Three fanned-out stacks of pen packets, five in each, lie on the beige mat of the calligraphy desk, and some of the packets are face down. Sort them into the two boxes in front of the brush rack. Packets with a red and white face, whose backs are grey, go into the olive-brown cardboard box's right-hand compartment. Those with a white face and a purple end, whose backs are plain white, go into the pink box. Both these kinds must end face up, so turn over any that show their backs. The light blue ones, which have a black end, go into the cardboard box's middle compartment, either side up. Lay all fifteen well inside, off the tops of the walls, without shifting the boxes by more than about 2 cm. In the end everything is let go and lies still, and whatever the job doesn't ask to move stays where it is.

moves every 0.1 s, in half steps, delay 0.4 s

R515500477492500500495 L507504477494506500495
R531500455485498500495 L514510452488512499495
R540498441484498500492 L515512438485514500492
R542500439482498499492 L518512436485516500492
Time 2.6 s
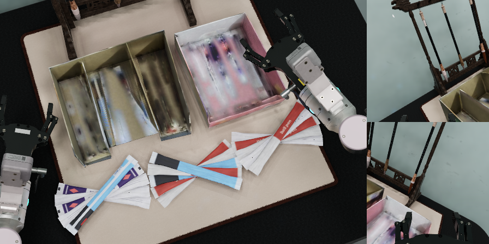C571 R538715375442507581575464556073e624696255 L435723340504506600595531495073e435696194

R540500439482498499492 L518512436485516500492
R525500461488498499492 L508508458489508501492
R526500460488498499492 L509508459489510501492
R536500448484498500492 L517510447487514501492
R542502439480498498492 L516514436485514500492
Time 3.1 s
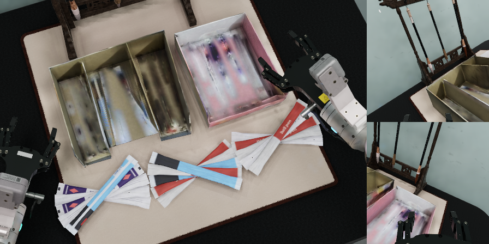C571 R548715362441519578574475562061e634690247 L439725326517518597593528479061e429690185

R525502461488498499492 L511508460490510499492
R524500461488498497492 L511508460489510501492
R534500447482498499492 L517508447487514501492
R541500437482496499492 L518512435485516500492
R526502460488498499492 L511508460489508501492
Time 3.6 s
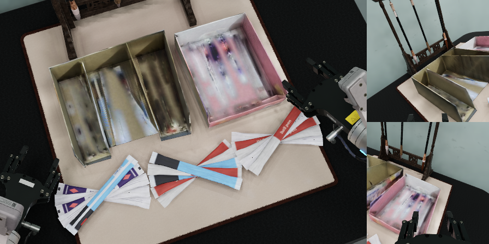C571 R555715351440529574573483566047e645680239 L442728314526527593591526467048e424682176

R525502463488498499492 L513510456489510501492
R530500452484498500492 L519510441486516498492
R533502451484498498495 L518512436485516500494
R525502463490500499500 L518510445487512501500
R520502474492500500500 L516510452489510501500
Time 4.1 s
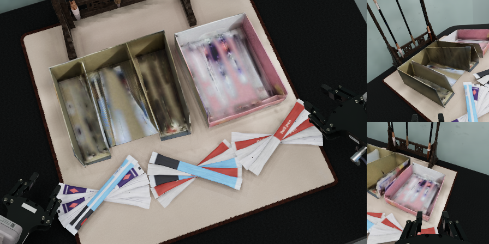C571 R562715339438539569572493569033e651670232 L447730302536536586587521455035e419672171

R514502481494500500500 L513508462491510502500
R510498486496500499500 L511506470492508500500
R508500488 L508504477494506498500
R504498495 L507502481
L504502485496504501500
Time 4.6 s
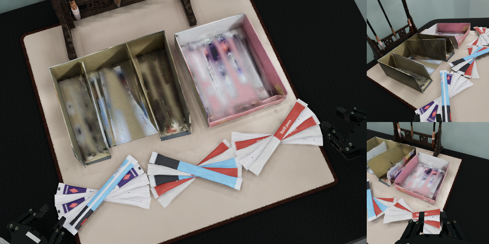C571 R568715331438546564571499570028e653665224 L450732290544545578582516445029e415662168

L504502485
L504502485498504501500
L507504483496504499500
L505502489
L504500495
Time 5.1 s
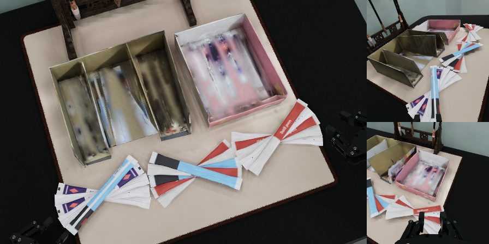C571 R569715329438547563571499570028e653664222 L452733284547548574579513440029e413657168

hold
hold
hold
hold
hold
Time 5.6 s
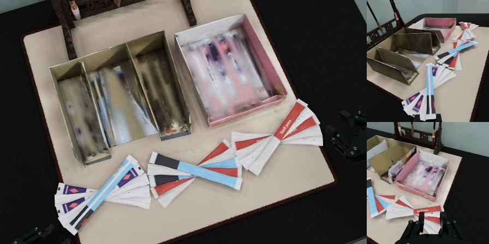C571 R569715329438547563571499570028e653664222 L452734282549550572578512439029e412656168

hold
L506514508
L512526516
L508520515
L506516514
L507520510
L507518510
L504514507
L502512507
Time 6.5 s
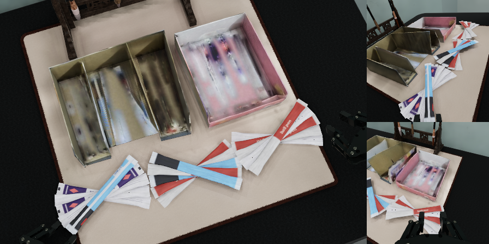C571 R569715329438547563571499570028e653664222 L455738284549549572578512438029e415662168

L503514505
L503516505
L503514503
L501512502
L499508502500500500495
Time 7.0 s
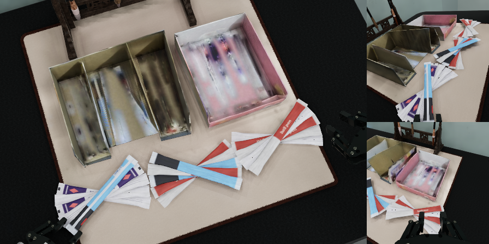C571 R569715329438547563571499570028e653664222 L456741286549549572578512439029e417667169

L500506500500500500495
L500504500500502500492
L500502500500502500492
L498502501499500502492
L500502500499500502492
